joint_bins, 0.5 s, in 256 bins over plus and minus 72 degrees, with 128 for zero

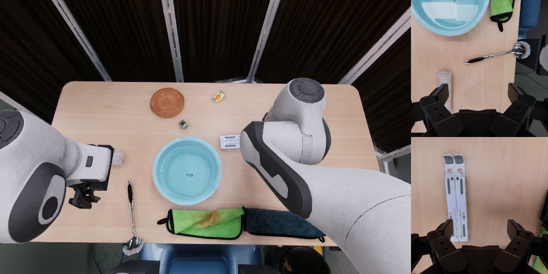R joints 3 0 1 -137 0 138 44, 495 -219 193, 1 0 -100, -100 -8 -1, 78. L joints 1 -40 -1 -154 1 113 44, 330 257 311, -2 2 -100, -100 -2 2, 85. Camera 230 -25 906, 36 1 -93, 3 -100 0

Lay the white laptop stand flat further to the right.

129 152 127 141 127 139 128 234 128 128 128 128 128 128 128 255
